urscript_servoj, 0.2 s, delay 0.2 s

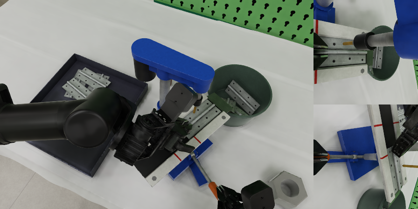R joints 11 -45 11 -123 -23 43 27, 409 -181 121, 49 59 -64, 76 -65 -1, 0. L joints -48 27 -66 -101 90 39 57, 512 -31 170, 66 -27 -70, -38 -93 1, 7. Camera 216 -96 772, 46 23 -86, 45 -89 0
servoj([0.2003, -0.7777, 0.1897, -2.1509, -0.4075, 0.7429, 0.4791]) # right
rq_move(255) # right
servoj([-0.8292, 0.4631, -1.1578, -1.7545, 1.5659, 0.6766, 0.9989]) # left
rq_move(238) # left

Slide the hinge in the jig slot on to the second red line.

servoj([-0.8503, 0.4306, -1.1631, -1.6975, 1.5475, 0.6789, 0.9684]) # left
rq_move(255) # left
